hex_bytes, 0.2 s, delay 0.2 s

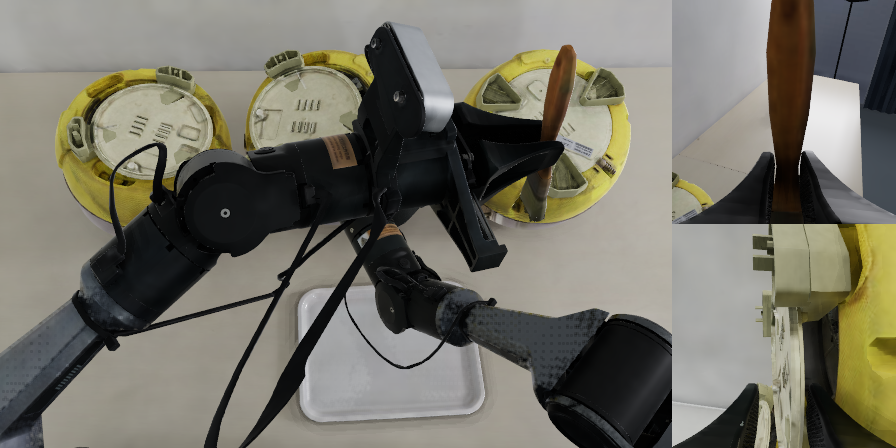R -33 641 409, -43 7 90, 21 98 2, 27. L 129 356 233, 96 12 24, 25 -10 -96, 14. Camera 863, -3 90 44, 100 4 0

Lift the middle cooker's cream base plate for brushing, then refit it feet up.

8008008007FF7FF7F4C66800800800800800800FFF
